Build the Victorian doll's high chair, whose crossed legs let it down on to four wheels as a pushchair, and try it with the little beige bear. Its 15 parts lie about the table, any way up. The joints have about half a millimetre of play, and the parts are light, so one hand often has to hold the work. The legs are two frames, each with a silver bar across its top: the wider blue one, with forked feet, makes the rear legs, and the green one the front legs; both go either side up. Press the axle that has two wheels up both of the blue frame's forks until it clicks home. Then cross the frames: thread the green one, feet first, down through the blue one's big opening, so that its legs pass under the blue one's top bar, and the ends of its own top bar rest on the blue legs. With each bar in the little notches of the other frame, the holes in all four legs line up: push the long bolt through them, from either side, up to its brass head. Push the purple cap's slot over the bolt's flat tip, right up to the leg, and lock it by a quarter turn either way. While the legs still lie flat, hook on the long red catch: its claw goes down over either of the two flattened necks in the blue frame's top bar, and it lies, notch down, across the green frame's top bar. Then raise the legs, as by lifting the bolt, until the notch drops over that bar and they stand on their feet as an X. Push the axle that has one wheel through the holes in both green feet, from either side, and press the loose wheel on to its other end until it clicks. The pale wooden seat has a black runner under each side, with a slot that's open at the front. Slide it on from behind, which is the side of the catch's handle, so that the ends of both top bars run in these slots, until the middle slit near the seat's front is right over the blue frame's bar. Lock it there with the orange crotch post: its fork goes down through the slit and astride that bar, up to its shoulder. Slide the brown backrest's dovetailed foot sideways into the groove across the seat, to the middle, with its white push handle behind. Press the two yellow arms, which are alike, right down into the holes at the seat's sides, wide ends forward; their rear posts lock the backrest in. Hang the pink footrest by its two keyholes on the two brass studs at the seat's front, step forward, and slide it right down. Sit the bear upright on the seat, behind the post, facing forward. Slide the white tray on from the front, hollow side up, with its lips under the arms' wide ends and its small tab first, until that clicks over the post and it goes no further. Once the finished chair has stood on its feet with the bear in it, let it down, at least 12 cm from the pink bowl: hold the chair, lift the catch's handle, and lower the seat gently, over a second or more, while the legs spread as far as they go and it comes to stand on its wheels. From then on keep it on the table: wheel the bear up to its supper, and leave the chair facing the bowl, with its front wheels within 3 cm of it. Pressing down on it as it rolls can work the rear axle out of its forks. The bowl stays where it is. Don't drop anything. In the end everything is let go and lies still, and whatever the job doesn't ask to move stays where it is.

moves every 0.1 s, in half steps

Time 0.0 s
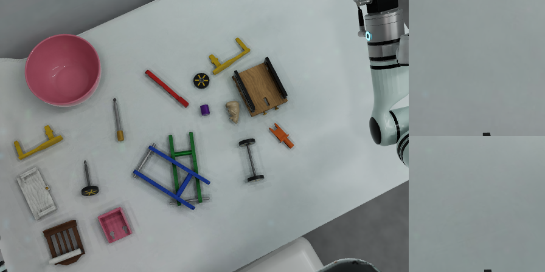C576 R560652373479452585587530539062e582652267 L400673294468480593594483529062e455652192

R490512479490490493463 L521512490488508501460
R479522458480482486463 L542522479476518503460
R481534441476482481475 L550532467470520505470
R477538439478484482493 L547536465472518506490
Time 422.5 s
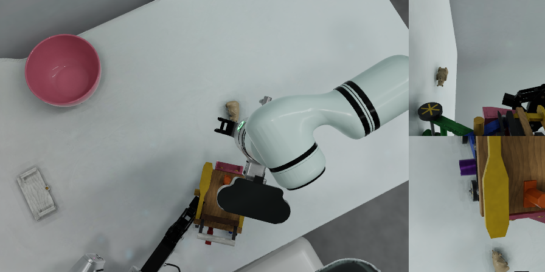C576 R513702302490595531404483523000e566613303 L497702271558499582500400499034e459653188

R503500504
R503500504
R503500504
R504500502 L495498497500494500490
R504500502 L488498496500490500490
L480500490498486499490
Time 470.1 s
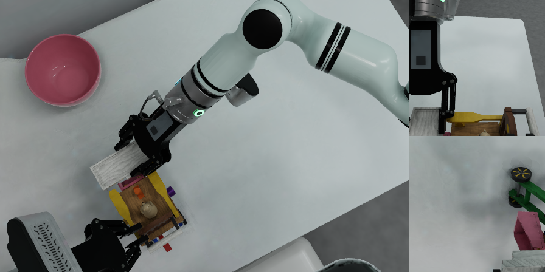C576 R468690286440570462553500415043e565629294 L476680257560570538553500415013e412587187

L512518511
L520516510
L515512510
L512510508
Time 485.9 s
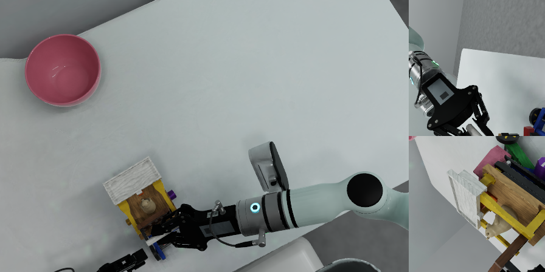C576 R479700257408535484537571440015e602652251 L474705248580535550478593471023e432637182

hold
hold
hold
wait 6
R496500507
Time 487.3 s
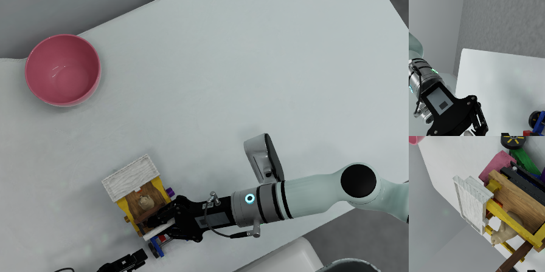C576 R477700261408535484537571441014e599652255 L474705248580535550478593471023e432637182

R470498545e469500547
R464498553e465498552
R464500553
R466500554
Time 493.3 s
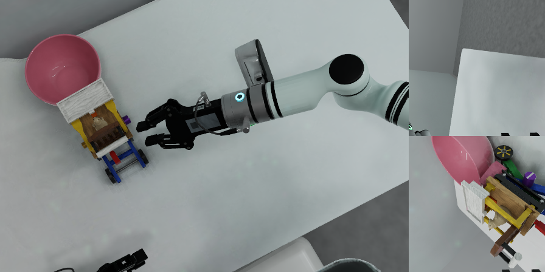C576 R474693298408535484537571440024e590643282 L474705248580535550478593471023e432637182

done
